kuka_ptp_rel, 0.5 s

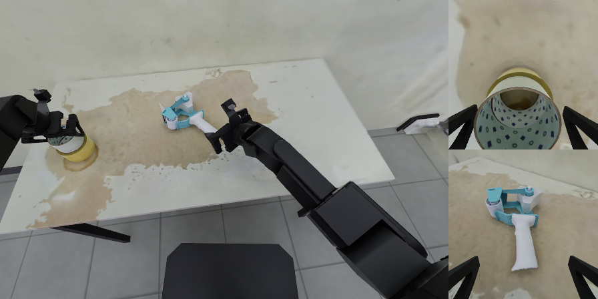R joints -19 8 39 -79 -18 9 27, 586 44 104, 63 62 -47, 70 -71 0, 100. L joints 25 -46 -17 56 51 -2 -68, 561 531 81, 21 1 -98, 19 -98 3, 99. Torso joints 40. Base. Camera 218 26 604, 50 1 -87, 1 -100 0

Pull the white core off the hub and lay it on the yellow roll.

R: GRIP(100.0)
L: PTP_REL {A1 -0.35, A2 -0.59, A3 0.06, A4 3.61, A5 0.59, A6 2.25, A7 -4.22}
L: GRIP(99.6)
